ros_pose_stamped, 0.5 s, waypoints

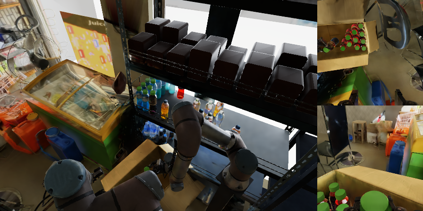R 468 22 -166, 67 54 -50, 63 -77 1, 41. L 313 387 418, 41 -5 -91, 5 100 -3, 57. Camera -67 361 1055, 56 -48 -67, -65 -76 0
right_pose: {position: {x: 0.4679, y: 0.0222, z: -0.1656}, orientation: {x: -0.815, y: -0.295, z: -0.472, w: 0.162}}
right_gripper: {position: 0.0409}
left_pose: {position: {x: 0.3132, y: 0.3873, z: 0.4183}, orientation: {x: 0.020, y: 0.977, z: -0.020, w: 0.212}}
left_gripper: {position: 0.0570}

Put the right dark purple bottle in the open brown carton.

right_pose: {position: {x: 0.4492, y: 0.0758, z: -0.2776}, orientation: {x: -0.759, y: -0.477, z: -0.389, w: 0.214}}
right_gripper: {position: 0.0005}
left_pose: {position: {x: 0.3132, y: 0.3874, z: 0.4184}, orientation: {x: 0.020, y: 0.977, z: -0.020, w: 0.213}}
left_gripper: {position: 0.0577}
